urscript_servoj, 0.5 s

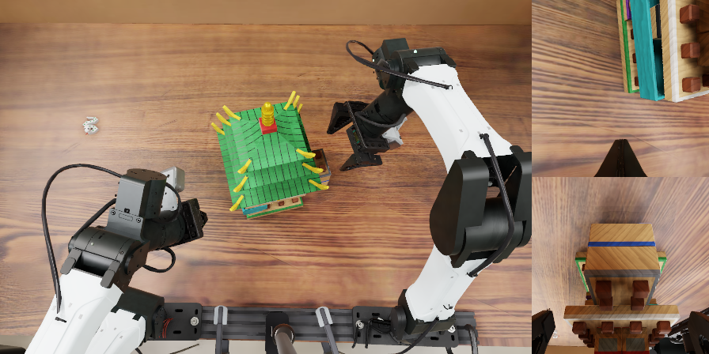R joints 8 111 91 -75 -29 82, 330 -121 130, -14 48 -86, -97 -25 2, 81. L joints -16 44 34 -48 18 -34, 183 144 130, 40 -42 -81, 13 -85 51, 0. Camera -7 14 837, 36 2 -93, 2 -100 -1
servoj([0.1477, 1.9293, 1.5803, -1.3082, -0.5127, 1.4297]) # right
rq_move(38) # right
servoj([-0.2799, 0.7755, 0.5886, -0.8419, 0.3070, -0.5941]) # left
rq_move(255) # left

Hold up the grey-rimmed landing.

rq_move(34) # right
servoj([-0.4064, 0.7980, 0.5929, -0.7485, 0.2447, -0.7198]) # left
